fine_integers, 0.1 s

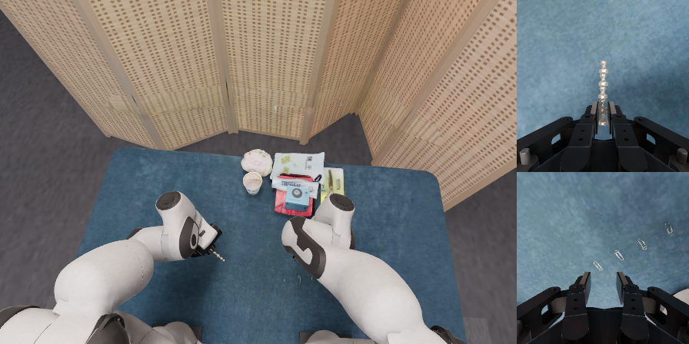R 280 -160 115, -29 21 -93, -55 -83 -2, 31. L 304 157 98, -17 -22 -96, -84 54 2, 11. Camera 71 -30 1185, 44 3 -90, 6 -100 0
27968,-15985,11535,-28487,8535,5255,3132,30402,15748,9843,13797,-25323,1647,1131

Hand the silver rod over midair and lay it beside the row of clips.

28678,-13451,12719,-27466,10546,5598,3458,30457,12486,11055,16948,-23767,2269,21
